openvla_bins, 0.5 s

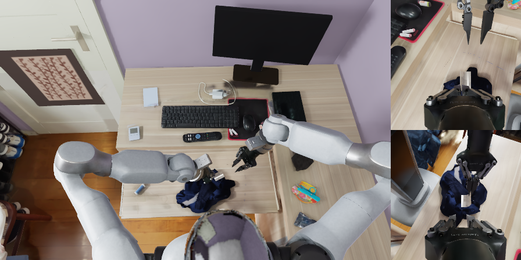R 169 165 1183, -41 57 71, -43 -81 40, 23. L 85 198 1235, 47 21 86, 39 82 -42, 4. Camera 1314, -1 -46 -89

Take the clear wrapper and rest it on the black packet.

117 124 134 126 127 119 56 138 129 125 128 124 113 0
